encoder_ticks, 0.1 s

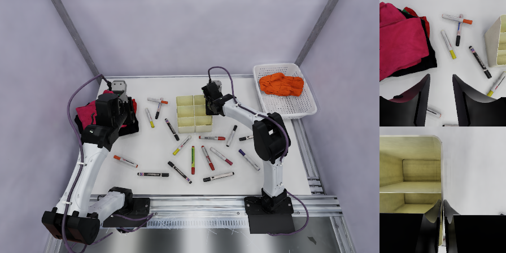R joints 30 117 89 -28 18 23, 446 -81 90, 63 3 -78, 4 -100 -1, 2. L joints -9 59 64 -36 -8 -4, 314 275 284, 86 0 -51, 0 -100 -1, 32. Camera -160 16 970, 51 1 -86, 0 -100 -2
2394,3378,3064,1734,2248,2308,2,1942,2722,2779,1636,1955,2006,32

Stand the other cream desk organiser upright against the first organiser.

2398,3383,3065,1739,2268,2313,0,1942,2722,2779,1636,1955,2006,32
